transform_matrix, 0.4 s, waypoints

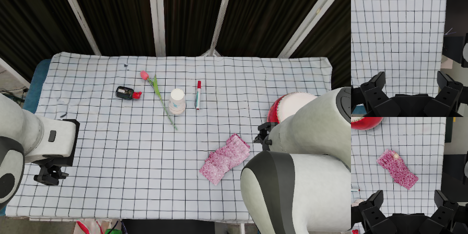R 340 -249 318, 2 -1 -100, -100 -1 -2, 85. L 330 252 313, 0 0 -100, -100 -2 0, 85. Camera 226 -22 865, 38 -1 -93, 3 -100 2
right matrix: 0.006 -1.000 0.021 0.340 -1.000 -0.006 -0.008 -0.249 0.008 -0.021 -1.000 0.318; gripper: 0.085
left matrix: 0.023 -1.000 0.003 0.330 -1.000 -0.023 -0.003 0.252 0.003 -0.002 -1.000 0.313; gripper: 0.085

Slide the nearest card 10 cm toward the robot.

right matrix: -0.073 -0.997 -0.019 0.337 -0.997 0.073 0.003 -0.233 -0.001 0.019 -1.000 0.284
